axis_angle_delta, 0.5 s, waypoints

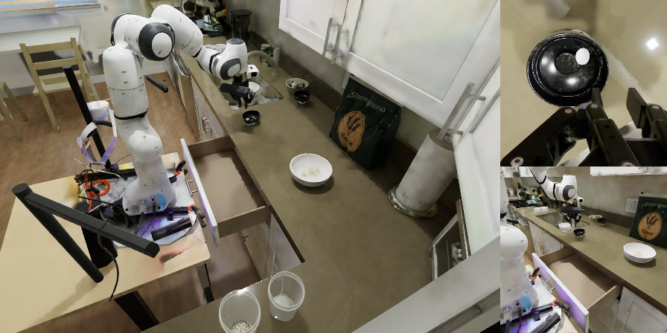R 512 269 291, 12 13 -98, -71 71 0, 32. Camera 69 -880 1013, 28 67 -69, 92 -39 0

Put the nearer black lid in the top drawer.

position: 0.0 -0.2 -4.6; rotation: -0.97 0.15 -0.19 0.1; gripper: 3.2
